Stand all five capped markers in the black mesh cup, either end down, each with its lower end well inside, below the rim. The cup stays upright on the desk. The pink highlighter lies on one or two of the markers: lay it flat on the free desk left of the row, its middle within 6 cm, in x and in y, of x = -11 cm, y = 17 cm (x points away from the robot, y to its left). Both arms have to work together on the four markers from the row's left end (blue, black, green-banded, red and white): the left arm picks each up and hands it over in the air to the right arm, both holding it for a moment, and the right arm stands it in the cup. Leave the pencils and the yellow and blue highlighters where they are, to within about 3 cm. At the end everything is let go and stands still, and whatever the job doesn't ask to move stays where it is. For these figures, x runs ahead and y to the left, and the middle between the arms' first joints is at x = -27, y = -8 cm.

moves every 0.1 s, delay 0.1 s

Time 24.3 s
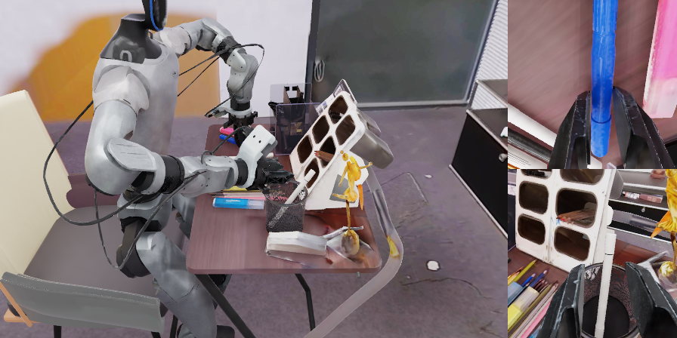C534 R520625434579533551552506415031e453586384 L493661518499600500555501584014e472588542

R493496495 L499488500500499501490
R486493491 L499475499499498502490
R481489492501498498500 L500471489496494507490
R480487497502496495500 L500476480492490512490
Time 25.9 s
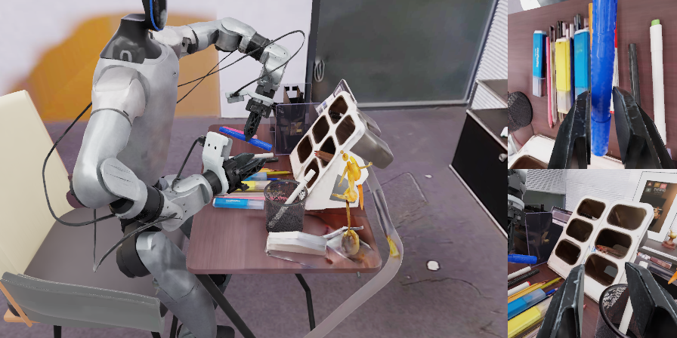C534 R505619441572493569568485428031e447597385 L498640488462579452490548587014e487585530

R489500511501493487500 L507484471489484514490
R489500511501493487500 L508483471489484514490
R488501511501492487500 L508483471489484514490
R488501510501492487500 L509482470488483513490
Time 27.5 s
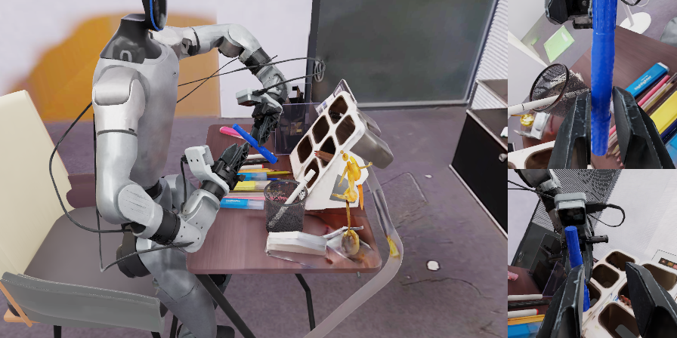C534 R496618451544461581570458442031e448615396 L503628462470539413429551548014e490588526

R496501503500498498500 L505490492496497501490
R497500503500498498500 L505491492496496502490
R497501504501498498500 L504492492496496502490
R497501503 L503493493497497502490
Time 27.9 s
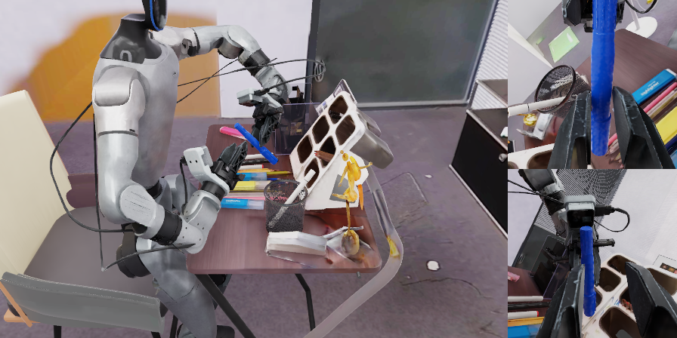C534 R495618451541459581569456443031e449616397 L504627460472537411426551544014e490589526

R498501502 L502494495497499501490
R498501501 L502494497
R499500502 L502495497
R499500502 L502494497
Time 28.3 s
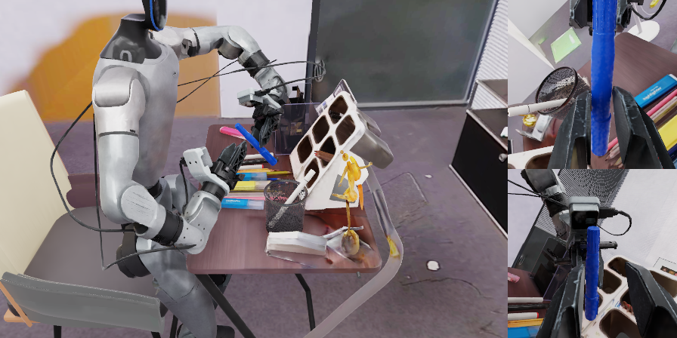C534 R495618452541459582569455443031e449616398 L504627459472535411424549543014e490589526

R499500502 L502494497
L501495498
L501496499
L501497499
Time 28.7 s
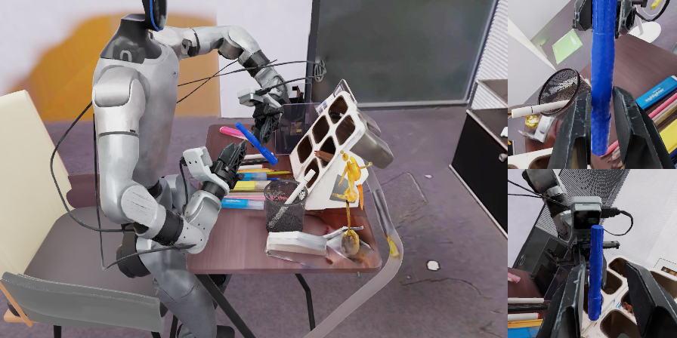C534 R495618452540459582569455444031e449616398 L504626459473534410424550542014e490589526

hold
hold
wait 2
R504495510
R508491520
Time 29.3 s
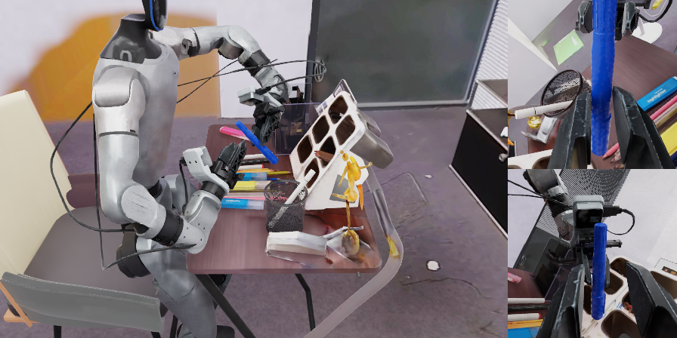C534 R495618453540459582570455444031e449617398 L504625458473534410425551542014e490589526

R510489523
R509491520
R506494515
R505495511
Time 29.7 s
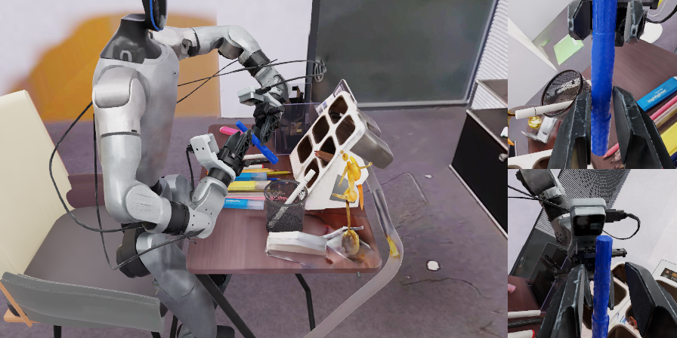C534 R498614460540459582570456443031e451617399 L504625458473534410425551542014e490589526

R503497506499500500469
R501498503499500500469
R500499501500500499483
R500500501500500499486
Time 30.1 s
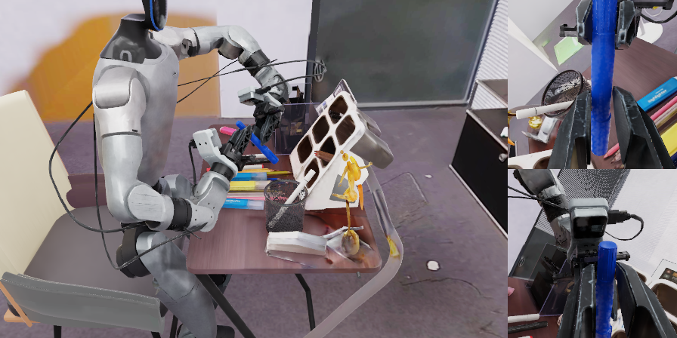C534 R499614462540460582570455444015e451617399 L504625458473534410425551542014e490589526

R500500500500500499486
R500499500500500499486
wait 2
L500501500500500500514
L500501500500500500510
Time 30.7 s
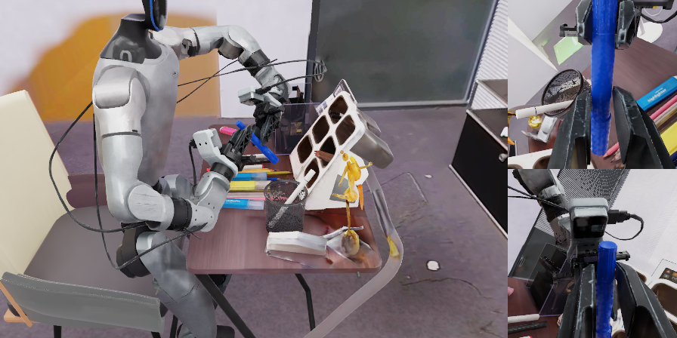C534 R499614462540459582569455444015e451617399 L504625458473534410425551542016e490589526

L499500500500500500507
hold
hold
hold
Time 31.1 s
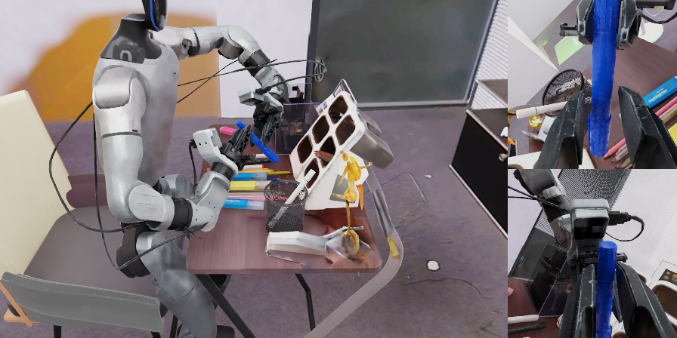C534 R499613462540459582569455444014e451617399 L504625458473534410425551541024e490588526

R495495491500501502490 L503499514503501498500
R490490483500502503490 L505497527505502497500
R495486481502507508490 L503503531509504494500
R504486483504512512490 L500510527513506491500
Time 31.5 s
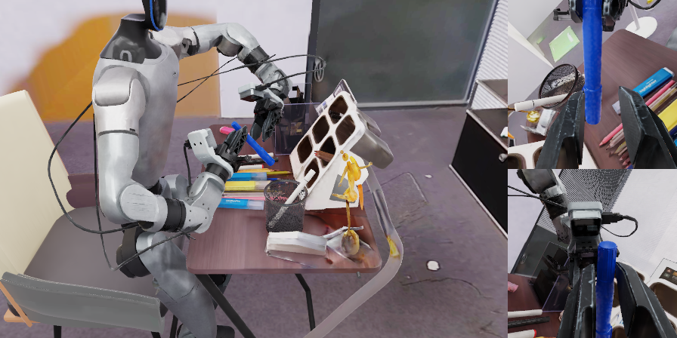C534 R496612458543462582570456443015e448614395 L505625465472540413427551546024e489587528

R511488486503514514490 L496518524517508489500
R513490487503514514490 L494522524519509489500
R514491488503514514490 L493523524520508489500
R513493488503514514490 L493522524519508489500
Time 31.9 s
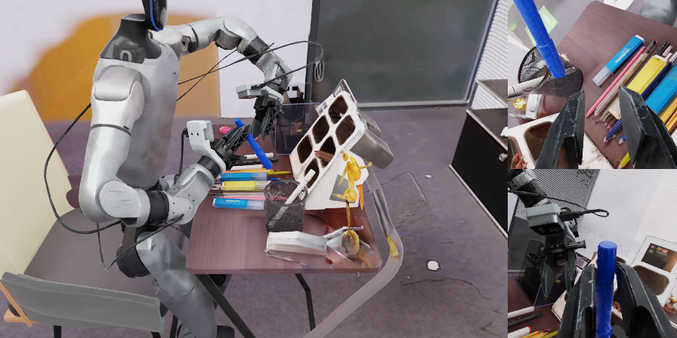C534 R500608453561468572565469431015e443608390 L504631474471561426440549564024e487583530

R513494488502514515490 L493522524519508489500e492495508
R513494488502513515490 L494523524519508489500e493497508
R513494488502513515490 L495521523519508488500
R512495488502513515490e494490495 L495520522519509488500
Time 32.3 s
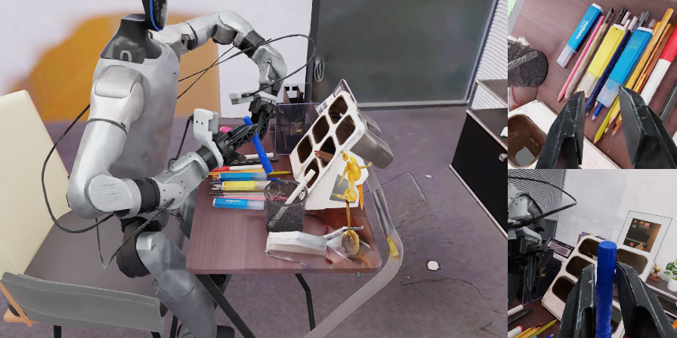C534 R504606449576479561557480421015e441604388 L502638482474580445453539579024e485580533

R512496488502514515490e496491496 L495520523519508488500
R512496487502514515490 L495521523519508488500
R513496488501513515490 L495521524519508489500
R514497488501513515490 L495521524519509489500
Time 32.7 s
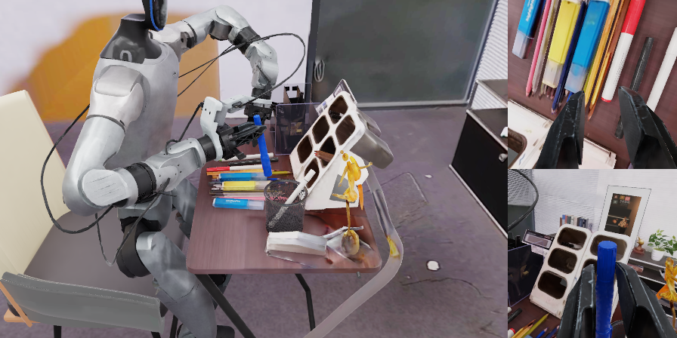C534 R509604444588492546546490412015e441600386 L500645489482593466467526591024e483578534

R516499488501512514490 L496520524518508489500
R516502488501511513490 L496518522516507490500
R514504489500508511490 L497514518513505492500
R512505491500506508490 L496512514511504494500
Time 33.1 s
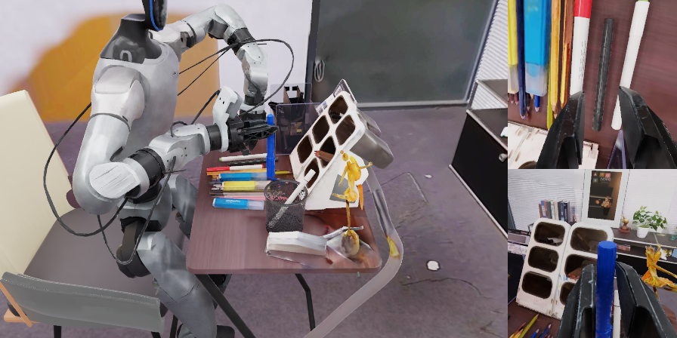C534 R515603441594504535535498406015e446598385 L499650496492599485477512597024e482578535

R511504493500505506490 L496510512509503496500
R510503494500504504490 L496509510507503497500e497507503
R508504494499503503490 L496507509506502498500e497507503
R507503494499503503490 L499505506504502497500
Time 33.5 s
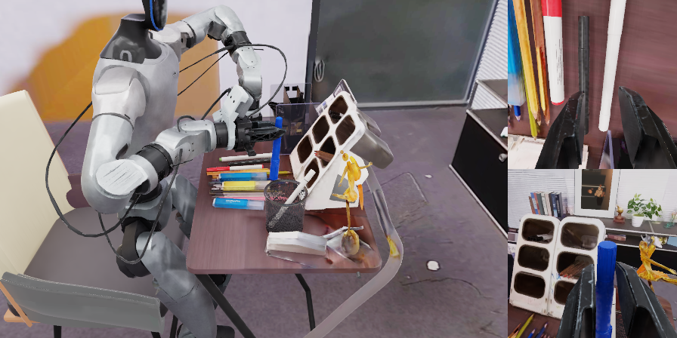C534 R518604439595509531531500405015e449598386 L497653499495600495481504598024e482579535

R507501495499503502490 L501503505504502497500
R507501496499503502490 L498504506504502498500
R506501495499503502490 L497505506504502498500
R506501495e505494499 L496505505504502499500
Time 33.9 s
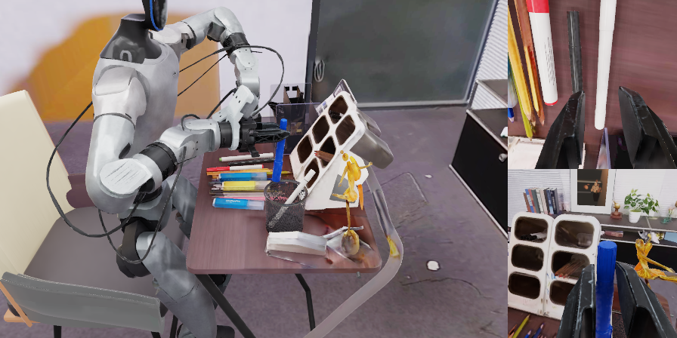C534 R520604439595512529529501404015e451598386 L498653500499600498483502599024e481580536

R504501496 L497505505
R502502497 L497504503
R501502498 L496503502
R501500498 L496503502
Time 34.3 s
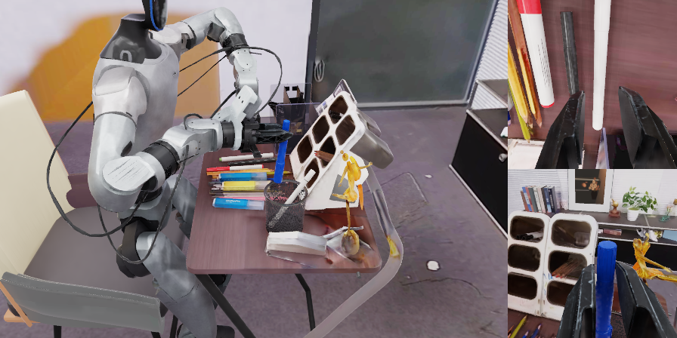C534 R521605438595512528528500404015e452597386 L498654501500600500484500599024e482581536

R501500498 L496503502
R501500498 L497502501
hold
hold
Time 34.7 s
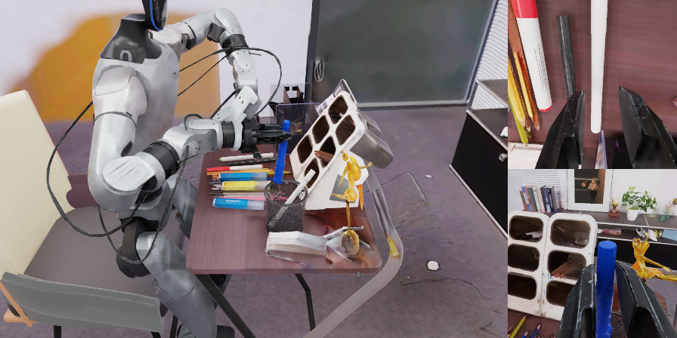C534 R521605438595513528528500404015e452597386 L497654501499600501484499599024e482581535

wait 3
R501511500500500501490 L502503501
R502522500500500503490 L504507501
R503531501499500504490 L504509501
R503533502498500504490 L503510501
R502534502498499504490 L502509501
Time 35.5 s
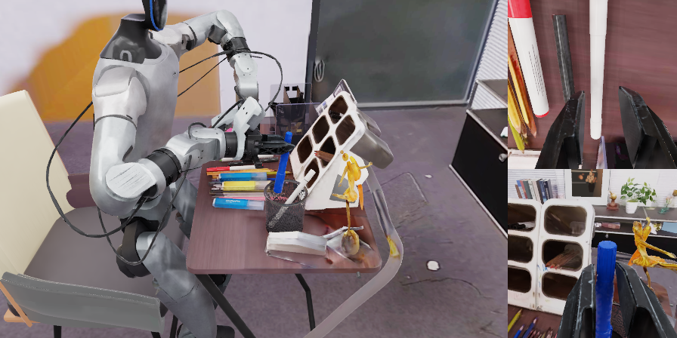C534 R522614437595517526526501404015e451601387 L497657501498600501485499599024e483582535

R502534502498499504490 L503508501
R502530502498499503490 L503507501
R501527502498499503490 L502507501
R500522502 L502507502
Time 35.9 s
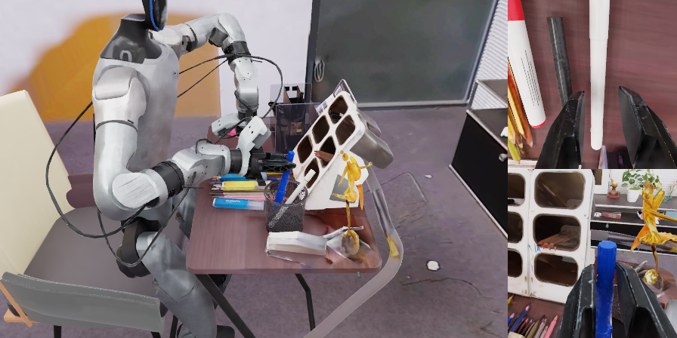C534 R523624437594522526526501404015e451606390 L498660502498600501485499599024e483584534

R499518502499499502490 L502507502
R499513503 L502504501
R499510503 L502502500
R499506503 L501502500
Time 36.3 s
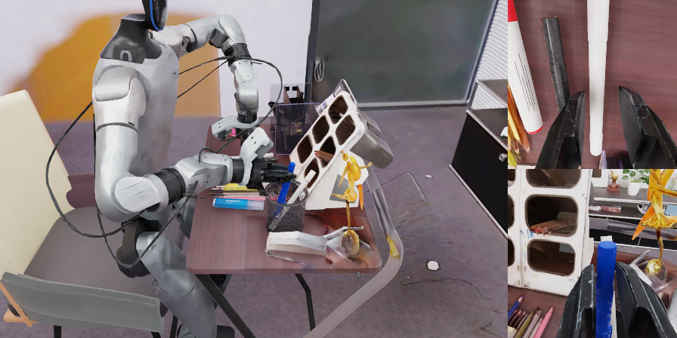C534 R524629437594524526526500404015e451608391 L498661502498600501485499599024e484584534

R498503503 L501502500
R497501503500499500518 L501502500499500499476
R497501503500499500518 L501502500499500499476
R497501503500499500513 L500502503501500500490
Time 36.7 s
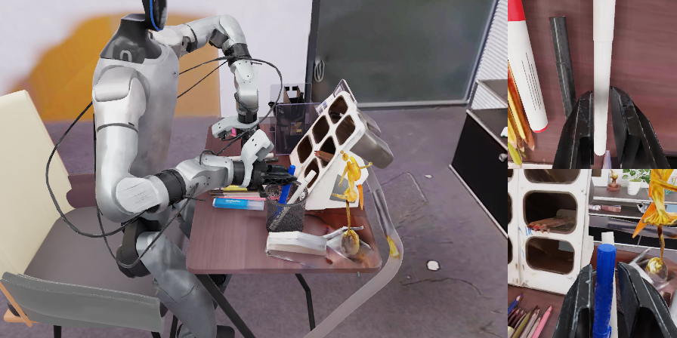C534 R524630437594524526526500404029e451608391 L498661501499600499486501599010e484585534

R497500504 L500502503501500500491
R498500503 L500502503501499500491
R499500502 L500502503
L500502503
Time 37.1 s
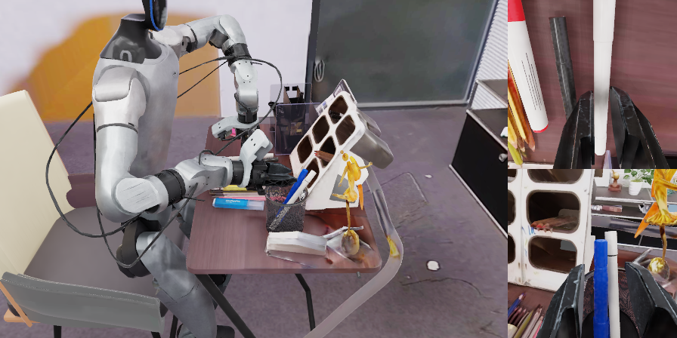C534 R523630438593524526527500404031e450608391 L498661501499600499486501599010e483584534

R488495498 L496488500500499501491
R477491494 L492475497499499501491
R472486498500495494500 L493469486491496506491
R476482503501491488500 L496470474484494510491
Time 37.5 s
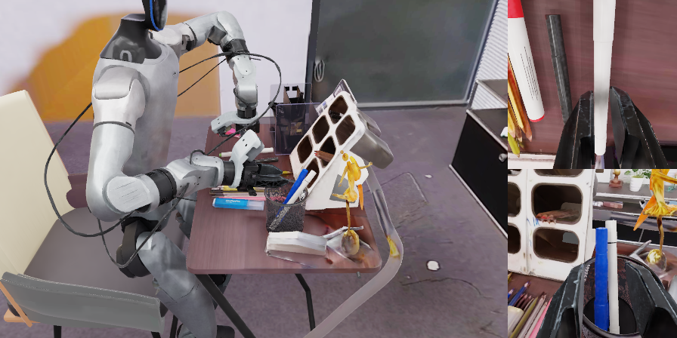C534 R516629436593525527528500404031e446606389 L497655501498600498483501599010e482582535

R481483508501488484500 L501475471481492512491
R484486511501486483500e483503502 L505477471480491512491
R486492511500486483500e486507505 L507478471480491512491
R488492509500487483500 L508477469479491511491e503506498
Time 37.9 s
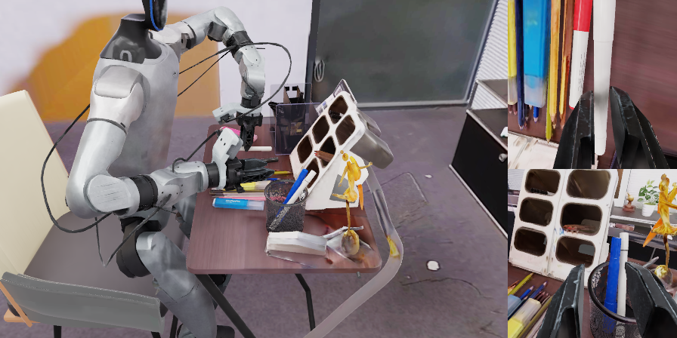C534 R510625440591507542542495409031e440605389 L497649492484596477473518595010e482581535

R489492509499487483500 L508477469478491511491e503508498
R488494509499487484500 L509476468478490511491
R487496509500486484500 L511474468478491510491
R486496509500486485500 L510474469478490511491
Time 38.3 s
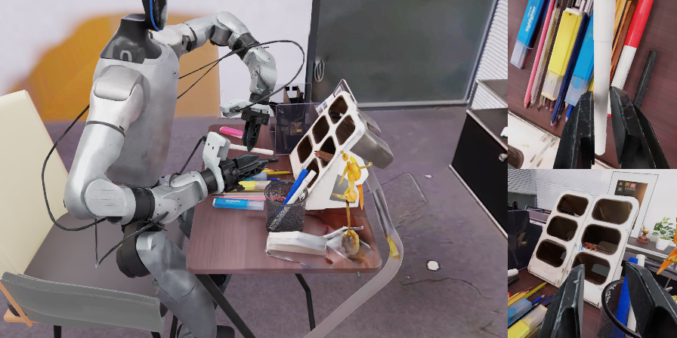C534 R506622443582489556554485418031e438608391 L498643483475585455459533585010e484583533

R486496509500486485500 L510474469478490511491
R486497509500487485500 L511474469478490511491
R486497509500487485500 L511473469478490511491
R486498509499487486500 L512472470478489510491
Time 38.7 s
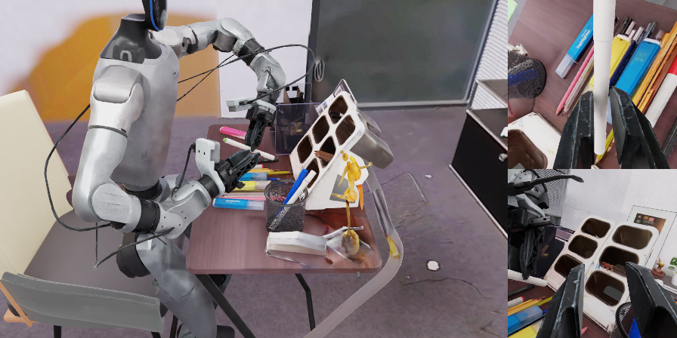C534 R502620447568474569563473427031e440612393 L500638473469569435445543571010e486587531

R487498508499488487500 L512472473479490509491
R489498507500489489500 L512475476481491508491
R491499505500491491500 L511477480484492506491e501512497
R494500502500495495500 L509482486489494503491
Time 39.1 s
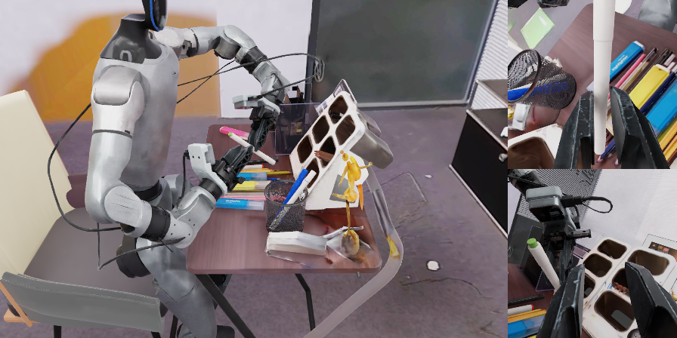C534 R498618450552464577568463437031e444615396 L502633466469551420433548557010e487591529

R495501501500496496500 L509483488490495502491
R496500502500496496500 L509483488491496502491
R497500502500496496500 L508484489491496502491
R498500501500497497500 L508485491491496501491
